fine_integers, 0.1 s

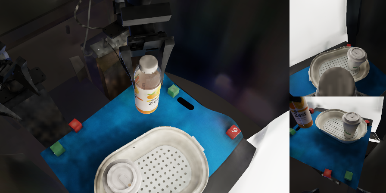R 236 -253 172, 71 36 -60, 44 -90 -2, 74. L 420 -8 227, 75 -47 -46, -53 -85 1, 61. Camera 653 -232 670, -40 36 -84, 68 74 0
23605,-25286,17197,-25673,-5804,-12749,7366,42037,-838,22737,23705,-6737,14315,6064

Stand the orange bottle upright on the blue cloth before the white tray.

23605,-25271,17206,-25662,-5820,-12753,7366,40077,-669,21818,23077,-6786,14882,5450
